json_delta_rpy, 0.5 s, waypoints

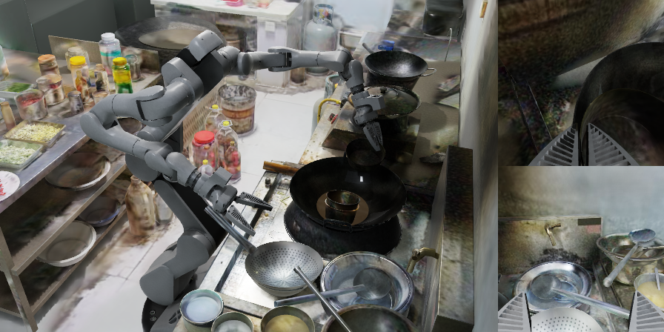R 355 -258 267, 94 0 -34, -1 -100 -2, 119. L 581 422 216, 52 -28 -81, -41 -91 5, 8. Base. Camera 839 -1376 1310, -35 75 -56, 90 43 0

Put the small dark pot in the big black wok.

{"left": {"position": {"x": -28.1, "y": -64.9, "z": -68.5}, "rotation": {"roll": 3.6, "pitch": 4.1, "yaw": -15.2}, "grip": 0.00}}
